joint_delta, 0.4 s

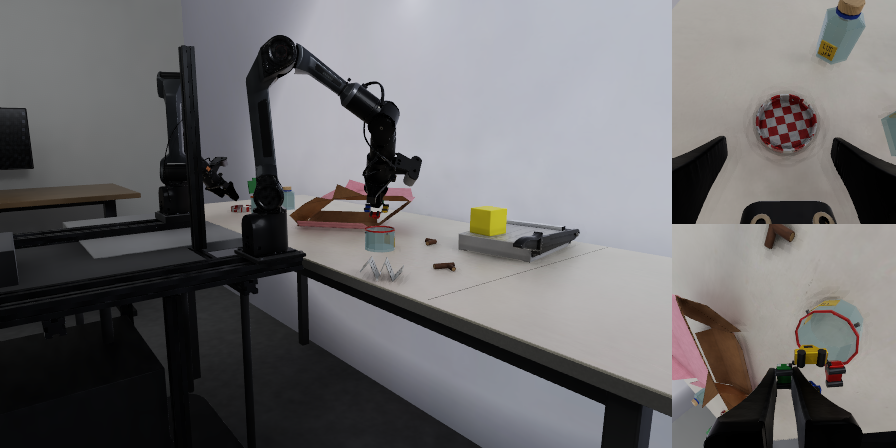R joints -27 90 -48 41 57 -2, 283 -324 120, 34 45 -83, -69 -48 -54, 14. L joints 63 91 -20 83 -36 -33, 236 462 65, 70 7 -71, 8 -100 -2, 98. Camera -471 -1174 271, 58 79 -18, 80 -60 -1

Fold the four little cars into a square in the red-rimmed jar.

R501523507502467485486 L500500505503483500501
